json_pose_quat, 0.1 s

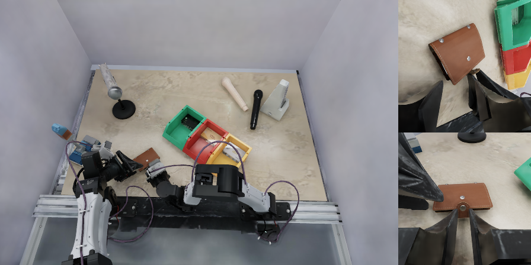R 165 164 38, 81 58 -9, 59 -81 1, 19. L 155 227 46, 65 -43 -63, 25 -65 71, 50. Camera -164 -41 950, 48 1 -88, 2 -100 1
{"right": {"position": [0.165, 0.164, 0.038], "rotation": [0.205, -0.702, -0.231, -0.642], "gripper": 0.019}, "left": {"position": [0.155, 0.227, 0.046], "rotation": [0.332, 0.865, 0.252, 0.278], "gripper": 0.050}}

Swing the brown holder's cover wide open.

{"right": {"position": [0.170, 0.170, 0.036], "rotation": [0.206, -0.697, -0.226, -0.648], "gripper": 0.005}, "left": {"position": [0.158, 0.232, 0.039], "rotation": [0.311, 0.868, 0.261, 0.284]}}
